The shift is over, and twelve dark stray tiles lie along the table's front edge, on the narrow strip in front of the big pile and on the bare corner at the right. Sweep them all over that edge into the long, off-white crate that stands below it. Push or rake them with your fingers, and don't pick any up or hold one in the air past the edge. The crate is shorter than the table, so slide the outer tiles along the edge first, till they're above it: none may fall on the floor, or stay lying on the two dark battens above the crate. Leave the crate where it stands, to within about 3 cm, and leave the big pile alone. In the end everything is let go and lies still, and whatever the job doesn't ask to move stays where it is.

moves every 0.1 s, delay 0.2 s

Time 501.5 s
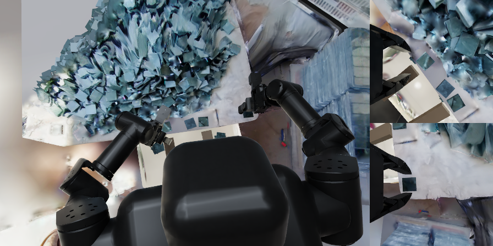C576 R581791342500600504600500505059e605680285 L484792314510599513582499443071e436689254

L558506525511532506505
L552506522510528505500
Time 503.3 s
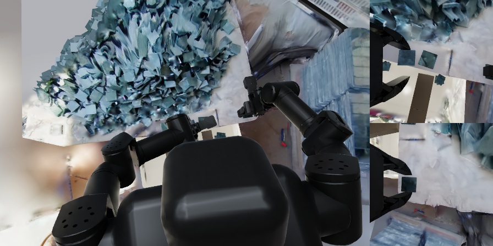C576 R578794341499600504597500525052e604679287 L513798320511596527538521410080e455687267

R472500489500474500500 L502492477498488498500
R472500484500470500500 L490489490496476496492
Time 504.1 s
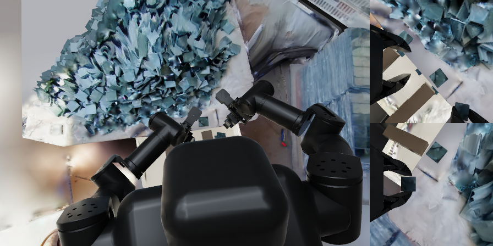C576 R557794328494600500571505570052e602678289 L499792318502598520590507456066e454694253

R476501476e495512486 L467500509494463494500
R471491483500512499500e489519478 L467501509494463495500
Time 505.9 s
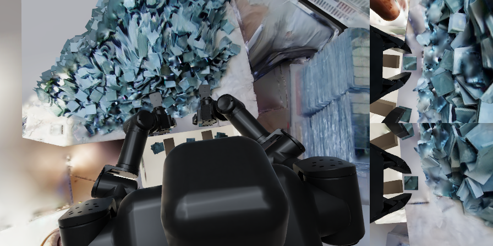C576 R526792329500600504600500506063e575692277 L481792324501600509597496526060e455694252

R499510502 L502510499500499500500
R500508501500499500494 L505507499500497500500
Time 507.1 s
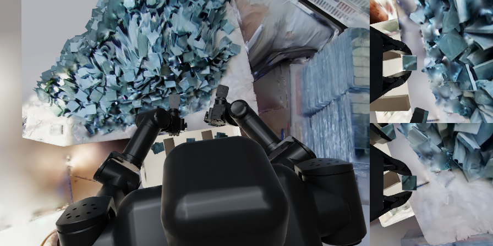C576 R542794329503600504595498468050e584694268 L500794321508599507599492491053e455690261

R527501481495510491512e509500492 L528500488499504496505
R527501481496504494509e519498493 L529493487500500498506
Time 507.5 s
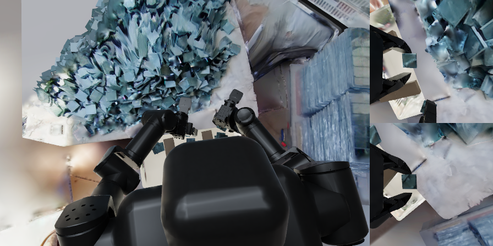C576 R554794323512599497586488450061e589695262 L509793316514599506597487482063e456691260

R513483492515476502517 L458481486511489502514
R507479491518469502529 L437487483511488504523e443504445
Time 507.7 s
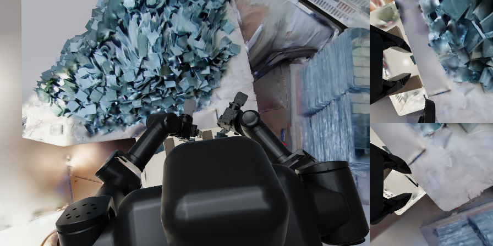C576 R560793321513599503589490455065e596694258 L510789315513598512598489485068e452693253

R506478492519468502521 L443487483511489503517e450497449
R508480488519468502514 L441489484512490504514
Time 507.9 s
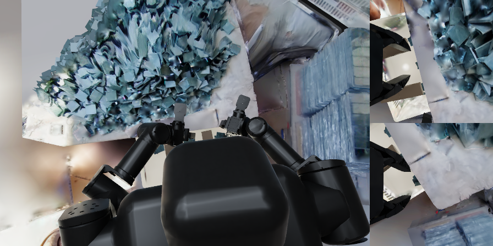C576 R562789321509598519597496475080e606690253 L496786312508597521600493494080e442694243

R511482487518469501506 L441490483512489504508
R506491488509482501500 L446492483510490503500
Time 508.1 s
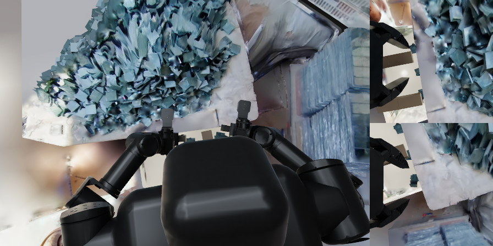C576 R564784320501594535600500498094e617684249 L483784310503595530600497501091e433693232

R500498492501495501500 L452494484509491503500
R497499498 L474497491505495502500
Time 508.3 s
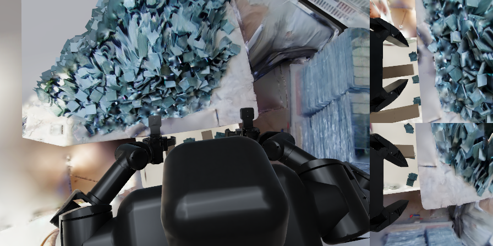C576 R566782317495591542599500513095e623680247 L471782307498592538600499509095e426690224

L495500494
L503498500
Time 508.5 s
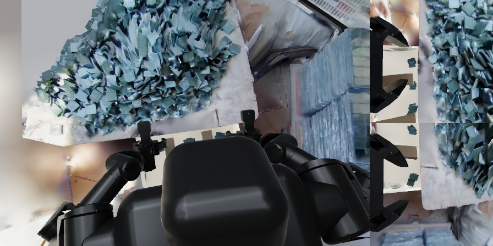C576 R565782317494590542599500513095e624679247 L464782304493591541599501513095e423688219

L502499500
hold
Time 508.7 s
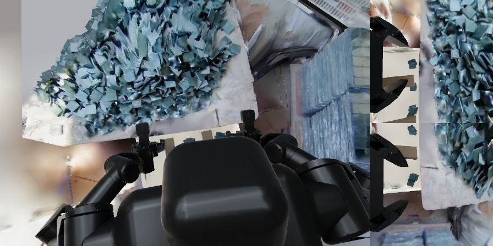C576 R565782317494591542599500513095e624679247 L464781304494591542599501513095e422688218

hold
hold
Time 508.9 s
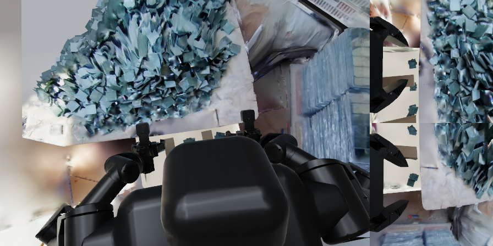C576 R565781317494591542599500513095e624679247 L464781304494591542599501513095e422688218

hold
hold
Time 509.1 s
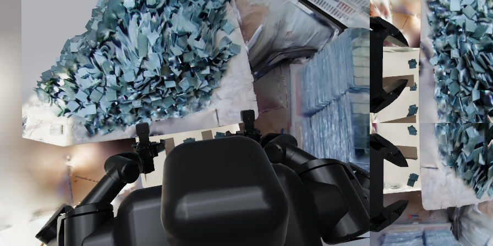C576 R565781317494591542599500513095e624679247 L464781304494591542599501513095e422688218

hold
hold
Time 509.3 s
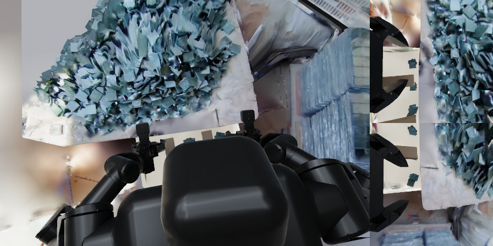C576 R565782317494591542599500513095e624679247 L465781304494591542599500513095e422688218

hold
hold
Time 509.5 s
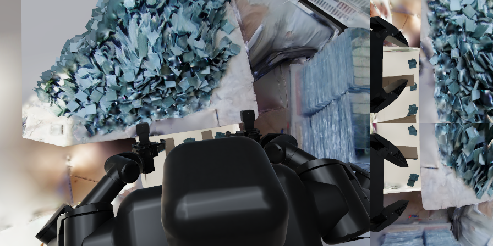C576 R565782317494591542599500513095e624679247 L465781304494591542599500513095e422688218

hold
hold
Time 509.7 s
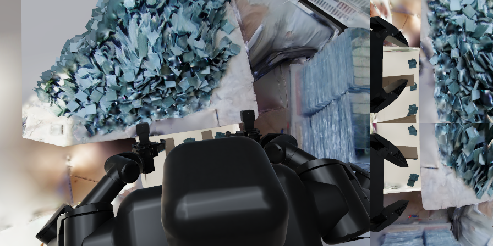C576 R565782317494591542599500513095e624679247 L465781304494591542599500513095e422688218

hold
hold
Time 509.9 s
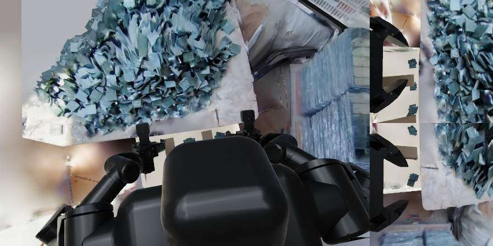C576 R565782317494591542599500513095e624679247 L465781304494591542599500513095e422688218

done
